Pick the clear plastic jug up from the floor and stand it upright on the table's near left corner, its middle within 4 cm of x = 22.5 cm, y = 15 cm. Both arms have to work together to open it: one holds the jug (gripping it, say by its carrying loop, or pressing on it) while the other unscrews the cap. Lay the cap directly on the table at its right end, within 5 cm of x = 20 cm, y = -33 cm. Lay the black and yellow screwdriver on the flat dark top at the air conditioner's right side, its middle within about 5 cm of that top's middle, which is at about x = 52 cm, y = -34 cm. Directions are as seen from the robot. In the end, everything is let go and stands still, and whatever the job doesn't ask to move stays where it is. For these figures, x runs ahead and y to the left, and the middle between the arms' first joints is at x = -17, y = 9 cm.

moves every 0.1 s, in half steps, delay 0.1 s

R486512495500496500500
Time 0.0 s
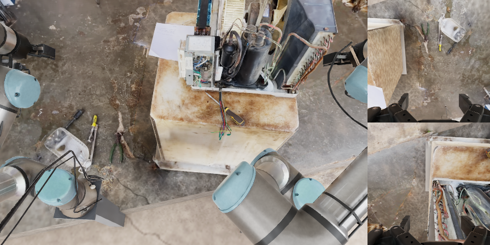C564 R628666384503587549400502503088 L386669392501589546400499503088

R473524490500490500500
R444548482500480500470
R422568476498472500470
R391596465498462500470
R368616458498454500490
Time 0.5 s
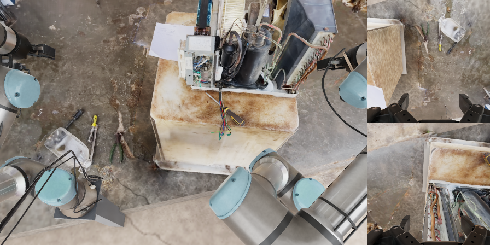C564 R624669382501587549400502498088 L386669392501589546400499503088

R352630452498448500482
R341640449498444502500
R335646447498442502500
R331652447498442502500
R336658453498444500500
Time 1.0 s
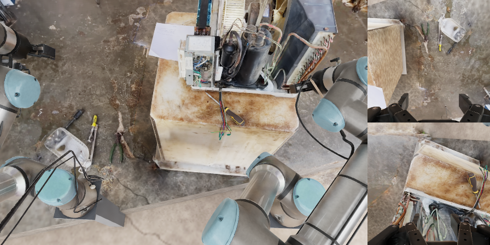C564 R601690375487588546404501471057 L386669392501589546400499503088

R338662459498448500500
R347668468498452500500
R354672478498456500500
R368664487498462500500
R379656492498466500500
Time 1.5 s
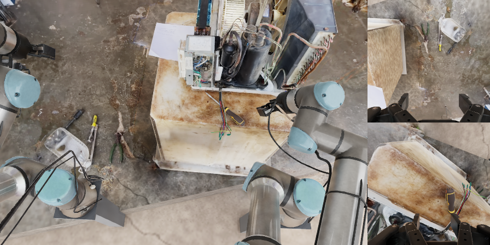C564 R578714370475588540416500446057 L386669392501589546400499503088

R401630494498474500500
R419606494500480500500
R446572496500486500500
R466546497500492500500
R482526497
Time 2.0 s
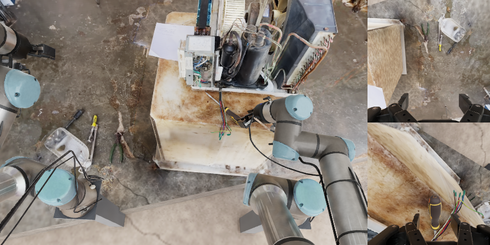C564 R564732370470588536423500436057 L386669392501589546400499503088

R492512499
R496506498
hold
hold
hold
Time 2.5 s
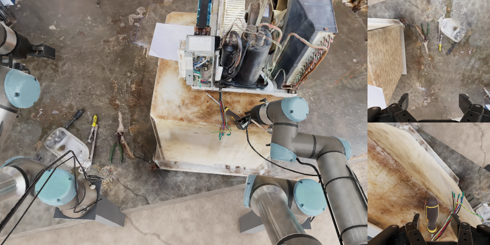C564 R562735370469588536424500435057 L386669392501589546400499503088

hold
hold
hold
hold
hold
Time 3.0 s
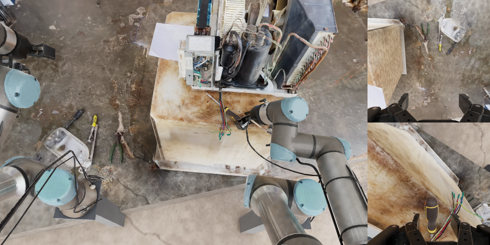C564 R562735369469588535424500435057 L386669392501589546400499503088

hold
hold
hold
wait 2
R499504508500498500493
R495510514500498500493
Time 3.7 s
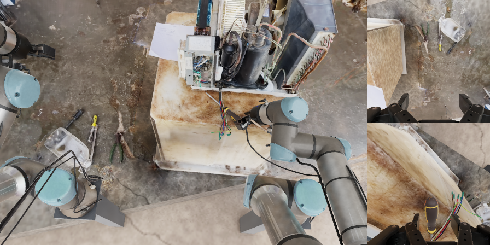C564 R562735369469588535424500435057 L386669392501589546400499503088

R490520523500498500493
R486528529
R484534527
R484538525
R484540521
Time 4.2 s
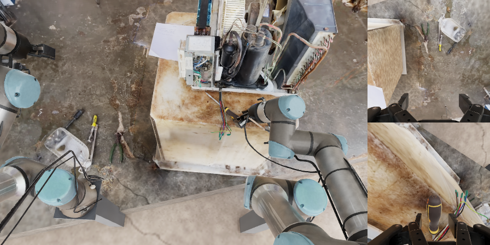C564 R561738373469588535425500434050 L386669392501589546400499503088

R483540517
R487534513
R489528509
R492520505500498500460
R494514502500498500460
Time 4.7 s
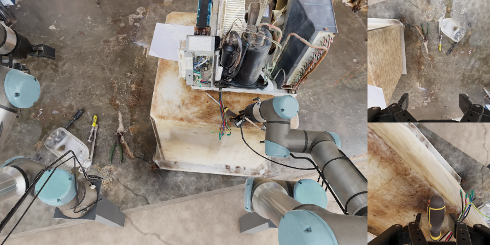C564 R559743376469588535425500434050 L386669392501589546400499503088

R496508500500498500460
R496506500
R498504498500498500461
R498502498500498500469
R498502496500500500469
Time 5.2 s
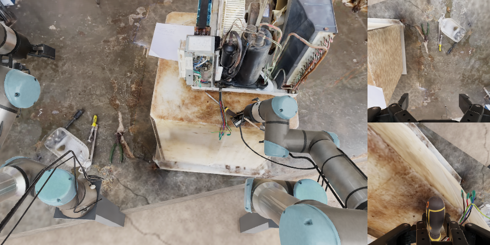C564 R559744376469588535425500434031 L386669392501589546400499503088

R498502496498500500469
R504500494
R509498491
R529498484
R546496478
R566496471
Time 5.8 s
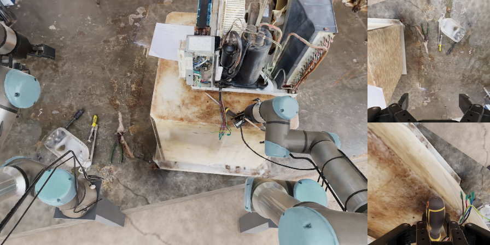C564 R560744375469588535425500433031 L386669392501589546400499503088

R579496466
R587496461
R591496459
R589480461
R587464465
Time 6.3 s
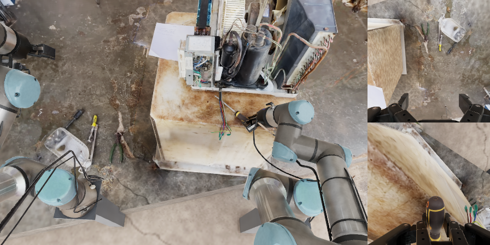C564 R571743370469589534425500433031 L386669392501589546400499503088

R578434474
R571406482
R557402489
R544408494
R530432496
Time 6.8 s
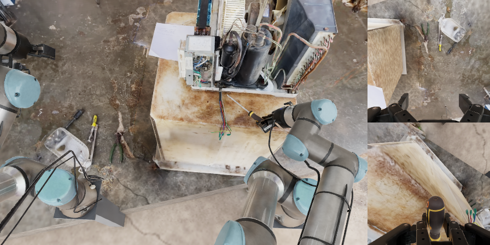C564 R583734366469589534425499433031 L386669392501589546400499503088

R518456499
R510474499
R506486500
R502492500
R502494500
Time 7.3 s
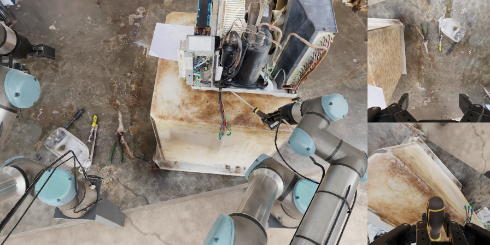C564 R586727366469589534425499433031 L386669392501589546400499503088

R500496502
hold
hold
hold
hold
hold
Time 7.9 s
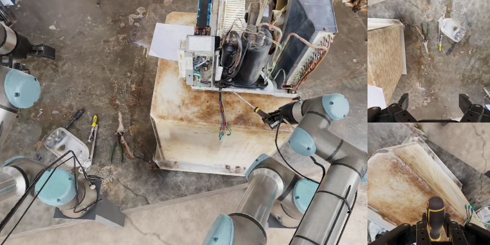C564 R586726366469588535425500434031 L386669392501589546400499503088

hold
R500480498
R500460496
R500414494
R500376494
R499336492
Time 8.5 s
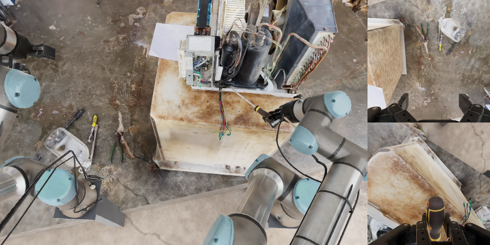C564 R586722366469589534425499433031 L386669392501589546400499503088

R499308492
R497286490
R497274488
R497266488
R497262488
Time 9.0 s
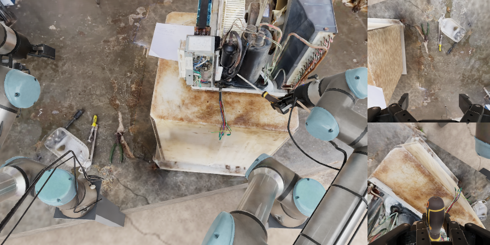C564 R586697365469588535425500433031 L386669392501589546400499503088

R497260488
R497260488
R502276506502510500490
R508292523502520500490
R519330563504542502490
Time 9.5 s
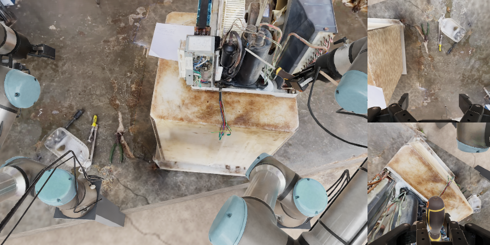C564 R585661364469588535425500433031 L386669392501589546400499503088

R528362598506560502490
R541400635506578504490
R549428665508592503490
R559452686508592503490
R566468699510588503490
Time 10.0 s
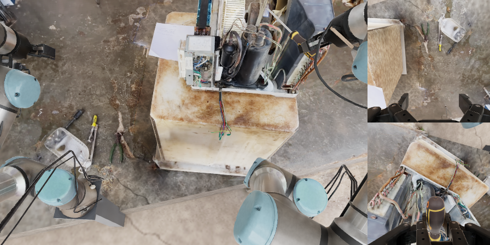C564 R590639379482588545408501461031 L386669392501589546400499503088

R579484708508574503490
R587494712508560501490
R595504711506546502490
R599512711504536500490
R592524697504528500490
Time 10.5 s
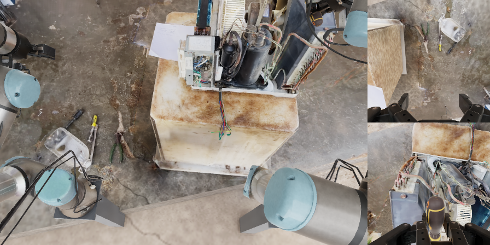C564 R602636410498586552400500497031 L386669392501589546400499503088

R583534686502522500490
R565546661502516500490
R549554640500510500490
R533556610500506500490
R521556583
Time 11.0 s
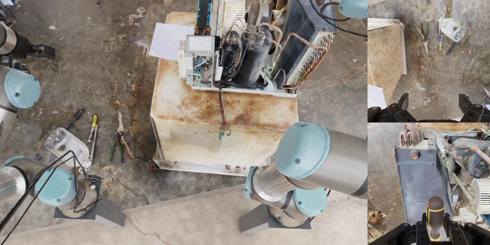C564 R614641437504585553400500508031 L386669392501589546400499503088

R512548555
R509540533
R505532518
R505526508
R504516502
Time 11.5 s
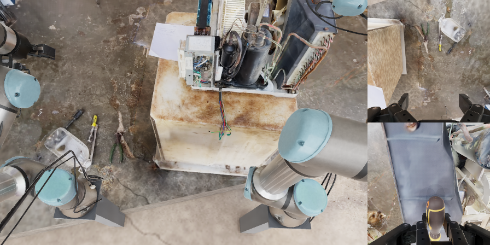C564 R615648445504585553400500509031 L386669392501589546400499503088

R502510500
R502506498
R502506498
R502506498
R502506498
R502506498
R502506498
R502506498498500500527 L492518501498496498500
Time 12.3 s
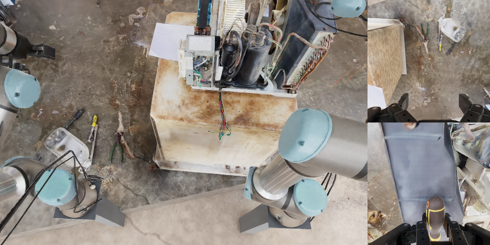C564 R616649446505585553400500509031 L386669392501589546400499503088

R502506498498500500527 L484534501498490498500
R502506498498500500527 L470570502494480495460
R502506498498500500527 L456598504491470491460
R502504498500500500523 L440636503489456487460
R502502496500500500509 L428664502486444481490
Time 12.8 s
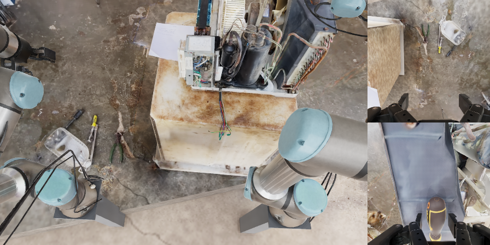C564 R616649446504585553400500509049 L384674392500590544400501498088

R501494492 L418684503482432477464
R501484488 L412698501480426476478
R500470480 L408704501478418472492
R498460472 L408708499477414470493
R492444450496502500500 L408710499475410468500
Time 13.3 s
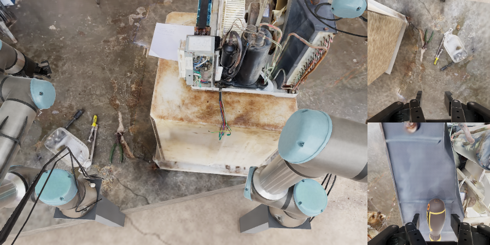C564 R615649445504585552400500509058 L371703393497594535408511462042

R487434433494504500500 L408710499475406468500
R476430406488506501500 L409710497475404466500
R469430384484508501500 L411710495473402466500
R457434359476510504500 L416712485473402466500
R445438340472512504500 L424712476473402466500
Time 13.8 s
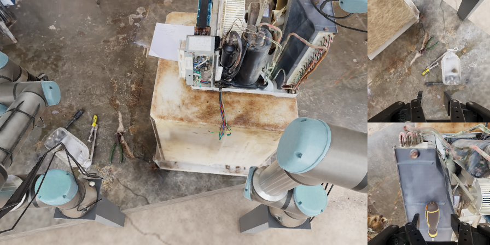C564 R613640434505587549401500511058 L358734393500598521439516422040

R445446342470512504500 L437714461471402468500
R446452348472512504500 L446714448471402468500
R456460371476510504500 L457714437469402468500
R463468393480508504500 L462714429469402468500
R474476426486504503500 L468714424467402469500
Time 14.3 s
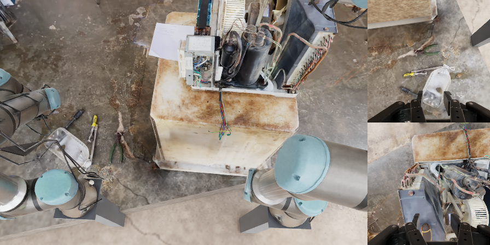C564 R605633412505593535401499517058 L348766388509599508487509401040

R484484453492502501500 L469714420468402471500
R490490473 L471714420468402473500
R495494486 L471714418466404473500
R497496492 L473714418466406475500
R500496496 L471714420468408474500
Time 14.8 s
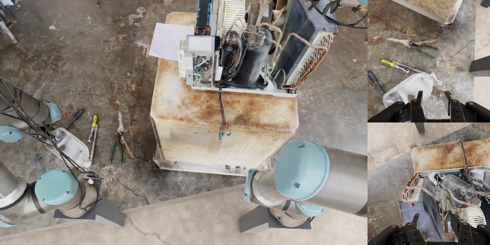C564 R603631405505595531402499518058 L343798377522597499537491408040

R500496498 L472712422470412476500
L472714422470414476500
L476714424472420478500
L480714425474426480500
L495712432477438484500
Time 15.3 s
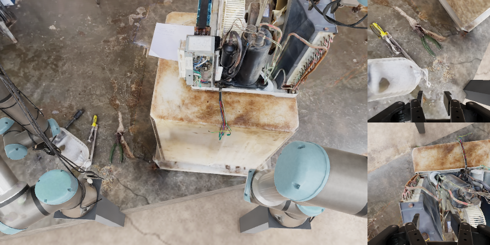C564 R603630404505595531402499518058 L339829365535593497571471436040

L507710439481450485500
L522694452487470491500
L533678463492484495500
L538646475496496496500
L539620483498502498500
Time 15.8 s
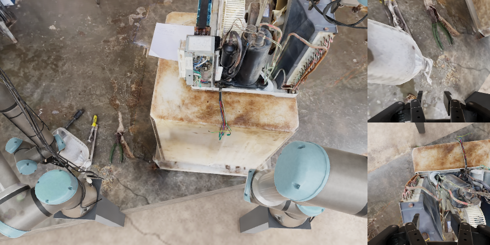C564 R603630404505595531402499518058 L340859357542591497581461457040

L529582492
L520550494
L512528497
L506514500
L504506500
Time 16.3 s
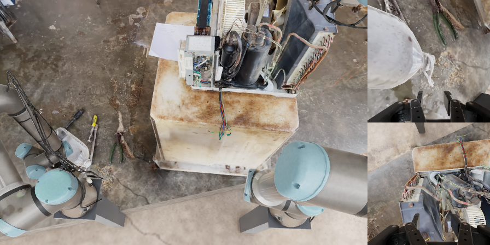C564 R603630404505595531402499518058 L344871355543590496581460456040

L502504502
hold
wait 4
L504508500
L508516501
L516532505
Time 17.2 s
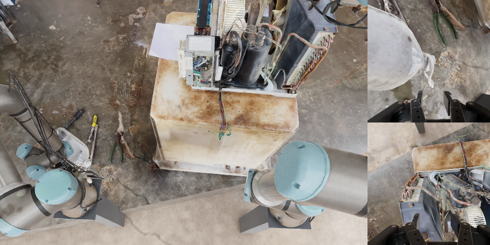C564 R603630404505595531402499518058 L344872356543590496580460456040

L523548506500502500500
L527554506
L529558506
L528556504
L526554500
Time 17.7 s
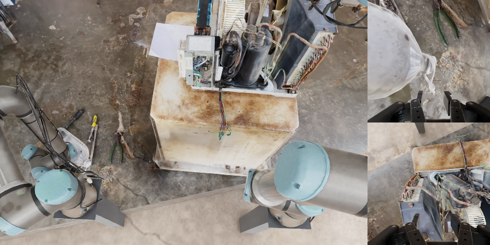C564 R603630404505595531402499518058 L348879356543590496580460455040

L524552500
L524548498
L520540498
L516534499
L510522499500500500460
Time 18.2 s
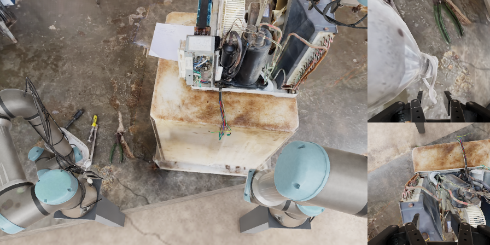C564 R603630404505595531402499518058 L351886356543590496580460455040

L506514500500500500460
L504508498500500500460
L502504498
L502502498500500500471
L500500500500500500486
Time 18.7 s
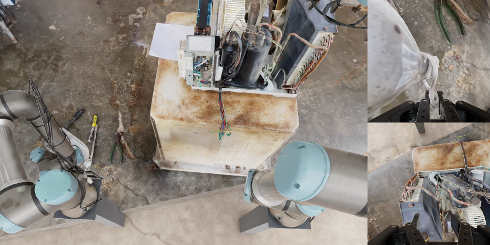C564 R603630404505595531402499518058 L352888356543590496580460455013

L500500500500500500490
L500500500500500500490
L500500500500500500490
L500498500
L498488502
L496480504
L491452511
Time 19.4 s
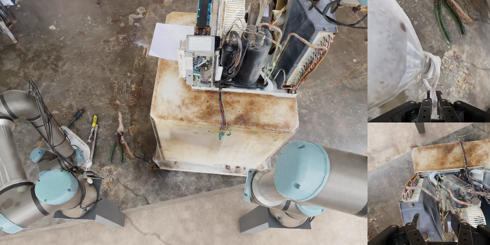C564 R603630404505595531402499518058 L352888356543590496580460455010

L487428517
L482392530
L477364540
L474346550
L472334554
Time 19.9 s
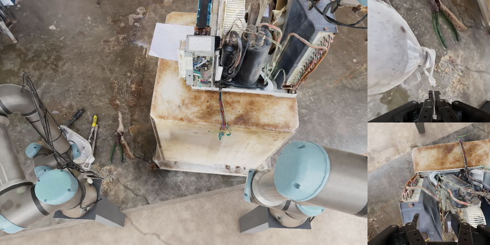C564 R603630404505595531402499518058 L350876360543590496580460455003

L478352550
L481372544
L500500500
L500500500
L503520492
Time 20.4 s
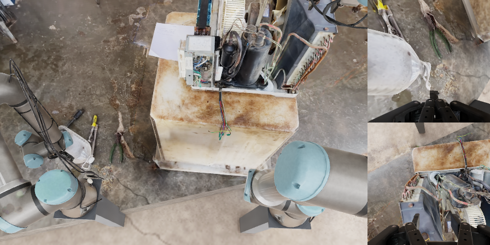C564 R603630404505595531402499518058 L347858366543590496580460455000

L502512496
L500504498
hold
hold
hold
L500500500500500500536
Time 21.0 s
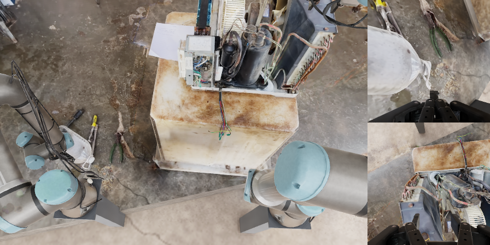C564 R603630404505595531402499518058 L348860366543590496580460455000

L500500500500500500536
L502510498500500500536
L506522496500498500536
L511546491500496500525
L519568488500494500511
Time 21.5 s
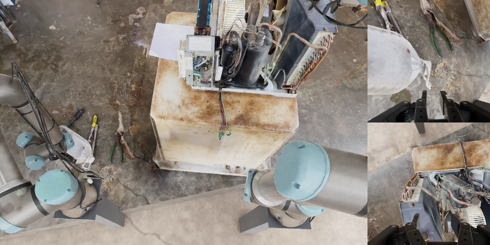C564 R603630404505595531402499518058 L348861365543590496580460455026

L523584486500492500500
L527594484500492500500
L529594486500492500500
L529590486500494500500
L529580490
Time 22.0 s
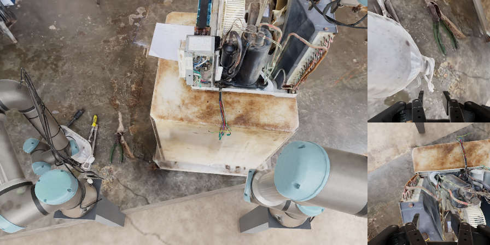C564 R603630404505595531402499518058 L351873363543590498582460458036

L528570494
L528562496
L528558498
L524548500
L520540500
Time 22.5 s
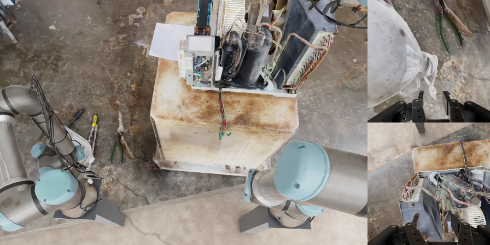C564 R603630404505595531402499518058 L355884362543590498582460459036

L514526501500500500464
L508516501500500500464
L506508502500500500464
L504504500
L502502500500500500475
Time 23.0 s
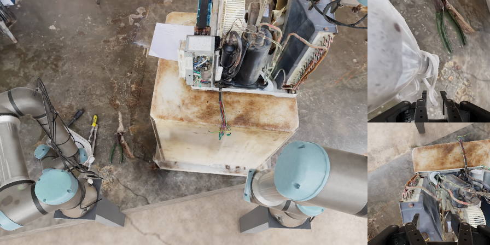C564 R603630404505595531402499518058 L357888362543590498582460459018

L502500500500500500489
L500500500500500500491
L500500500500500500491
L500500500500500500491
hold
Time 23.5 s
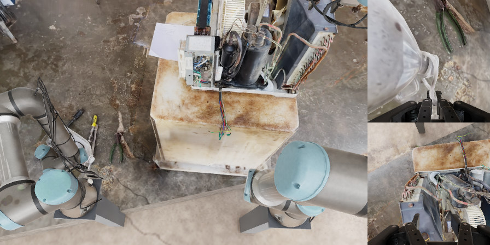C564 R603630404505595531402499518058 L357888362543590498582460459010

L498490502
L496480504
L493454511
L487428517
L482392532
L477364542
L474344550
L472334556
